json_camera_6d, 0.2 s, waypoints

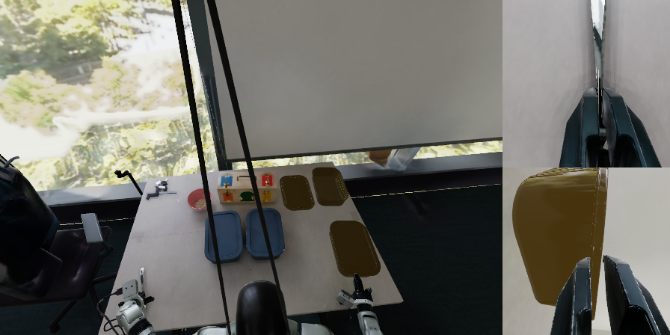R 423 440 870, 11 -63 77, -1 -77 -63, 8. L -450 520 894, -19 13 97, 93 -30 22, 4. Camera 1007, -2 -70 -72
{"right": {"position": [0.423, 0.440, 0.870], "rotation": [-0.994, -0.061, 0.091, -0.010, -0.774, -0.633], "gripper": 0.008}, "left": {"position": [-0.450, 0.520, 0.894], "rotation": [-0.319, -0.946, 0.061, 0.928, -0.299, 0.225], "gripper": 0.004}}

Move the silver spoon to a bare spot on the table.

{"right": {"position": [0.434, 0.444, 0.866], "rotation": [-0.991, -0.077, 0.111, -0.009, -0.779, -0.627], "gripper": 0.000}, "left": {"position": [-0.451, 0.516, 0.894], "rotation": [-0.300, -0.952, 0.051, 0.932, -0.282, 0.226], "gripper": 0.000}}
